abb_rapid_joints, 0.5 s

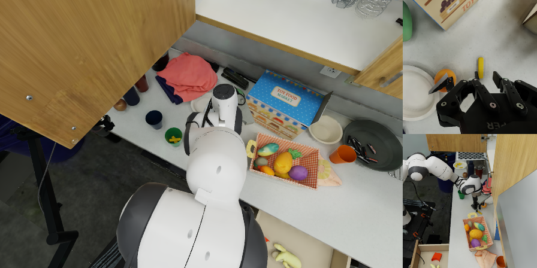R joints 10 37 9 -103 -23 143 -108, 648 190 230, 15 -12 -98, -60 -80 0, 38. Camera 279 62 1053, 31 24 -92, 61 -79 0
MoveAbsJ [9.7,36.8,9.0,-103.2,-23.0,143.5,-108.3], vmax, fine, tool0;
g_MoveTo 38.3;

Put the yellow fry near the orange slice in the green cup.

MoveAbsJ [8.8,41.2,9.3,-99.5,-22.4,144.2,-110.8], vmax, fine, tool0;
g_MoveTo 37.5;
